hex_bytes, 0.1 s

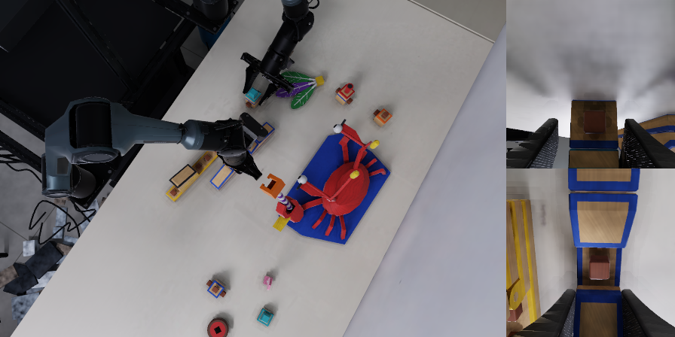R -44 925 221, 1 100 2, 74 0 -68, 31. L 6 937 412, -47 65 -60, 79 0 -62, 50. Camera 964, 0 98 21, 100 0 0

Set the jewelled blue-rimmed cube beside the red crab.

800800800800800800FFF80080080080B7F5804E44
